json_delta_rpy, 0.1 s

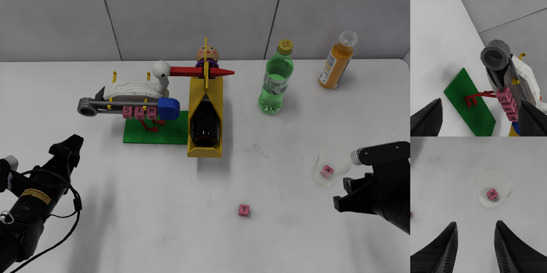R 241 -279 242, 58 11 -80, 20 -98 2, 31. L 325 254 178, 89 -15 -44, 34 -45 83, 65. Camera -1 -13 879, 46 0 -89, 0 -100 0

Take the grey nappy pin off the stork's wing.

{"right": {"position": {"x": -1.1, "y": 0.2, "z": 0.9}, "rotation": {"roll": 0.0, "pitch": -0.3, "yaw": -0.3}}, "left": {"position": {"x": 17.0, "y": -3.9, "z": -6.1}, "rotation": {"roll": -5.1, "pitch": -1.1, "yaw": 1.4}, "grip": 0.61}}
